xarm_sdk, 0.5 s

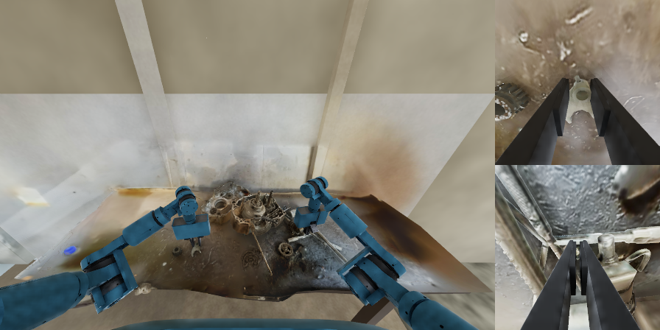R 563 -288 25, 0 1 -100, -21 98 1, 3. L 504 241 22, 0 0 -100, 18 -98 0, 22. Base. Camera 53 2 697, 87 0 -49, 0 -100 0
right.set_servo_cartesian([562.9, -288.4, 24.7, 179.6, 0.1, -168.1])
right.set_gripper_position(39)
left.set_servo_cartesian([503.8, 241.1, 21.6, 180.0, 0.3, 10.2])
left.set_gripper_position(259)
base.move(0.0, 0.0, 0.0)

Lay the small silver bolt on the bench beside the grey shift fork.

right.set_servo_cartesian([567.0, -289.5, 23.9, 179.6, 0.1, -168.2])
right.set_gripper_position(196)
left.set_servo_cartesian([503.9, 241.2, 21.6, 180.0, 0.2, 10.2])
left.set_gripper_position(171)
